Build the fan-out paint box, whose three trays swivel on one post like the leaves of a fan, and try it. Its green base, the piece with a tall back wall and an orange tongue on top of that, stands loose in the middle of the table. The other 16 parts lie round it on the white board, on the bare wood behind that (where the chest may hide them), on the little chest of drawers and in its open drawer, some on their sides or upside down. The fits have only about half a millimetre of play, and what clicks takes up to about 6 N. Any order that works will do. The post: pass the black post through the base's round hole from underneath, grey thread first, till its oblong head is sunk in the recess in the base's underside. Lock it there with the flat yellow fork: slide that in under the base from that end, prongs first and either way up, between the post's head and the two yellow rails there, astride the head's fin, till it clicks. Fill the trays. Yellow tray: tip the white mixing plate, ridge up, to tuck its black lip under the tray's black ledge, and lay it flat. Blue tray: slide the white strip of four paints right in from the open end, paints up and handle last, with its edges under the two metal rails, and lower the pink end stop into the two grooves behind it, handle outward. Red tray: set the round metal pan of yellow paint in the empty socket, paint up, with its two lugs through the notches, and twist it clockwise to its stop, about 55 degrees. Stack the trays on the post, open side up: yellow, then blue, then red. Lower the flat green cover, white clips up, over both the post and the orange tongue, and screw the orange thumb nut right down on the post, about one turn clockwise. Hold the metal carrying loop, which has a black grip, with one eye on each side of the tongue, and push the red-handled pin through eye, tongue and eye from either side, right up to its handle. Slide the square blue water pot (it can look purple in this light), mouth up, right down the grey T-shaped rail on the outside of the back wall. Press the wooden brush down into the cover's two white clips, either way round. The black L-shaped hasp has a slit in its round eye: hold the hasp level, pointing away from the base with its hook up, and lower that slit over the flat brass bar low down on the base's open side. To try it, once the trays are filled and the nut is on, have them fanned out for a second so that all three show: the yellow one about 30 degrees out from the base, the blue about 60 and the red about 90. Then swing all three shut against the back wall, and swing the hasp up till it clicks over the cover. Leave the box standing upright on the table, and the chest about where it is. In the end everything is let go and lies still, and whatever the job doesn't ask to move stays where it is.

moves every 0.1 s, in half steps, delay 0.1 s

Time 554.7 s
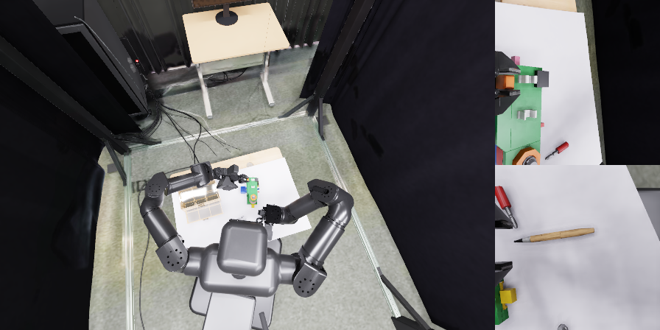C567 R531801294498598520401496510032e585680290 L505793344584554501501501400016e398720299

R503502492500494498500
R501502490
R501502492500496498500
R503504492500496498500
R503504492500496498500
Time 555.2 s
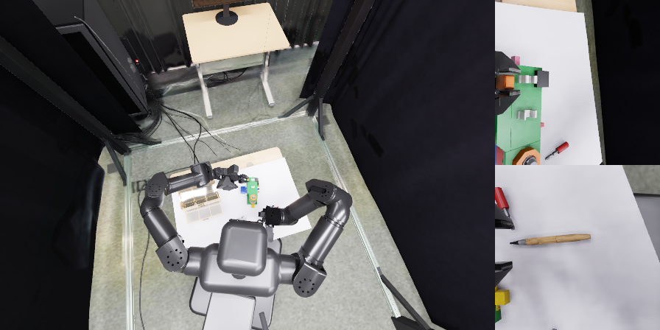C567 R531801293499598520400498506032e584679290 L505793344584554501501501400016e398720299

R503504492
R501502492500496500500
R501502490500496498500
R501504492498496498500
R501504492
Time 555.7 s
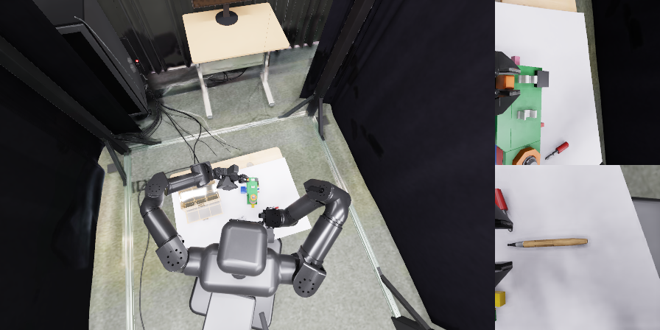C567 R532802292500598521400499503032e582679291 L505793344584554501501501400016e398720299

R501504494500496500500
R501502494
R501502490500496500500
R501502492
R501502494
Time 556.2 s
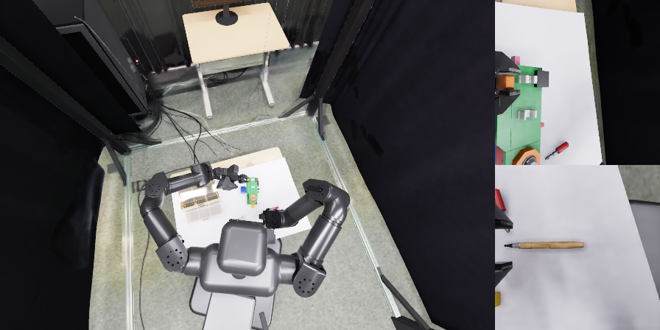C567 R532802291500598521400500500032e581680292 L505793344584554501501501400016e398720299

hold
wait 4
R499522488500498498492
R500540480500498498492
R503542474496500498494
R504536482
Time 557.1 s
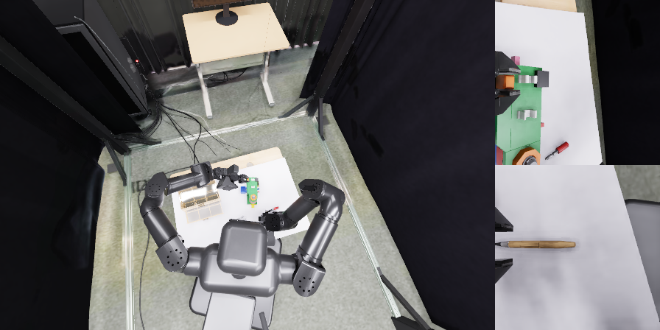C567 R532808288500598521400500499025e579685294 L505793344584554501501501400016e398720299

R501530490e509540507
R501526492e514538503
R503520492
R500516496
R502516498
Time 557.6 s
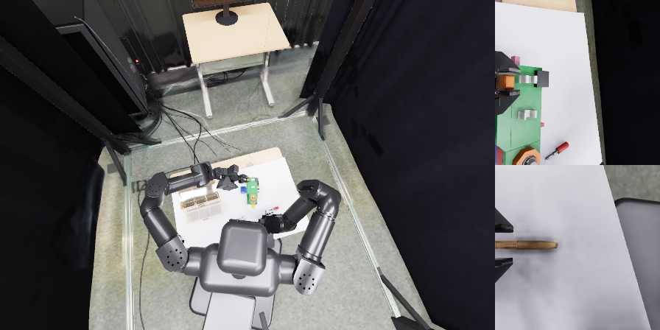C567 R532813286500598521400500499025e579692296 L505793344584554501501501400016e398720299

R502516500
R502516500e512524499
R500512500e517522496
R500508498
hold
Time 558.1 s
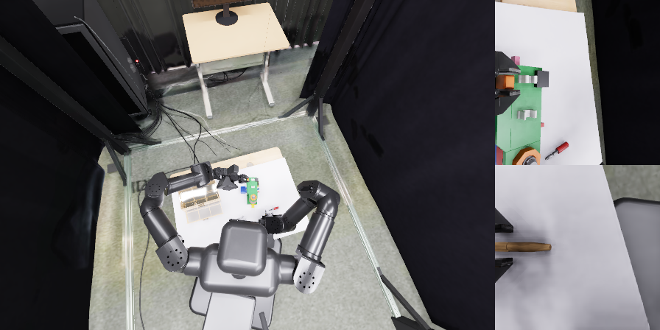C567 R533816286500598521400501499025e580696296 L505793344584554501501501400016e398720299

hold
hold
R500498502500500500475 L502498498500500500540
R500498502500500500475 L502500498500500500540
R500500502500500500486 L504494498500502498538
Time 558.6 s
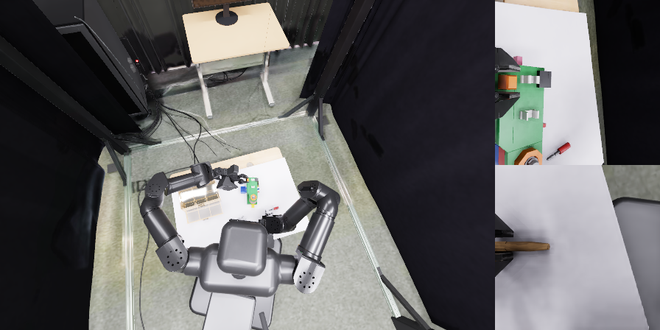C567 R533816286500598520400500499009e581696296 L504794343583555501501500400041e398720299

R500500502500500500492 L506488501500502498519
R500498502500500500492 L506488501500502498507
R500498502502500500492 L506488501
L506488501
L506488503
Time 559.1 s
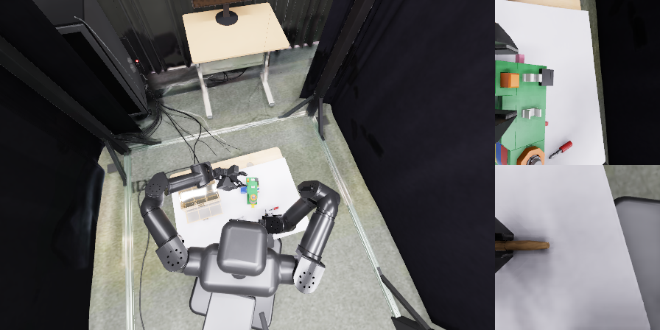C567 R532816287500598521400500499009e581696296 L504794343583555500500500400059e398720299

L506488503
L506488501
L506488501
L506488501
L506488501
L506488501
L506488501
L506490501
L504492502
L502496500
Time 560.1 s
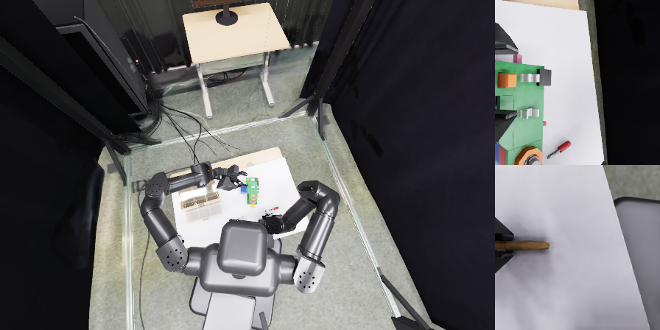C567 R532816286500598521400500499009e581696296 L505793343584555500500500400059e398720299

L502498500
hold
hold
R500488502 L494490501500500498511
R498476504 L486484501500500498511
R497470508 L480480502502498500507
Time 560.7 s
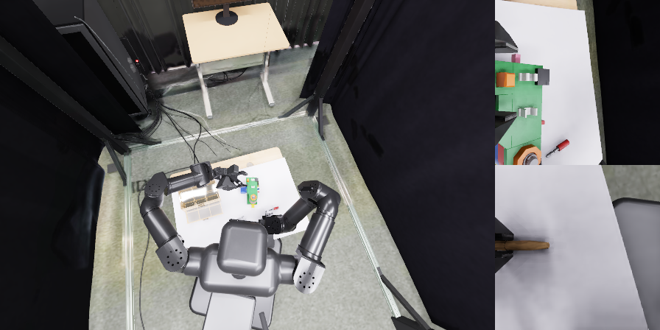C567 R533814286501598521400501499009e581695295 L504792343584554500500500400068e397719298

R495468510 L480480500
R495468508 L480482500
R495468508 L478482500
R497474508 L484486500
R495476514 L489494491500498502500
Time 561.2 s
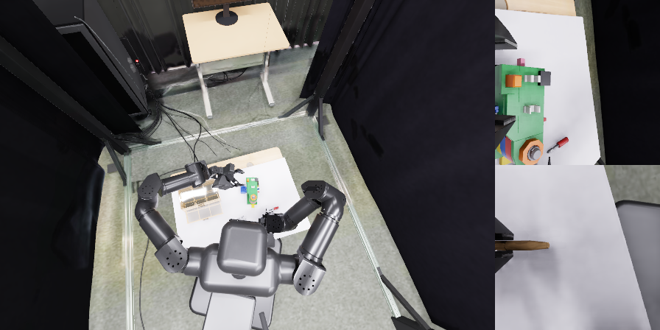C567 R532808287500598521400501499009e583688293 L499787343584554501501501400069e392717295

R492476519 L490500479498494502500
R490476525 L488502475498494502500
R489476527 L491502473498494502500
R489476527 L490500475500494502500
R490474525 L491500473500494502500
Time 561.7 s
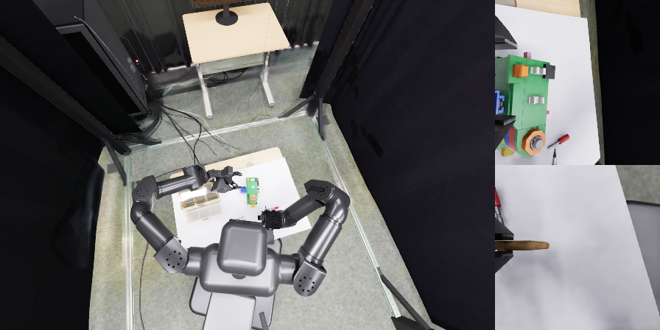C567 R531802291501598520400501499009e585683291 L497787338583555505506500400069e388715292

R490474525 L491500473500492504500
R492482521 L494500479
R492484521 L496504480498496502500
R492482521 L494510477500492502500
R490478525 L495512469500492502500
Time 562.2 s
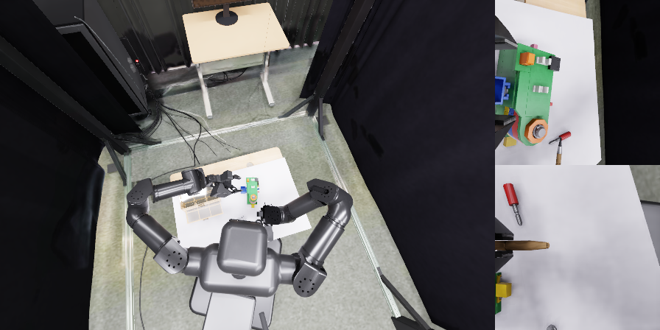C567 R529798295501598520400501499009e585680289 L495787333581557511513501401069e384715288

R489478527 L495512467498492502500
R489478527 L495512469498492502500
R490478525 L495514467498492502500
R490478525 L495514467498492502500
R490480523 L495512469498494502500
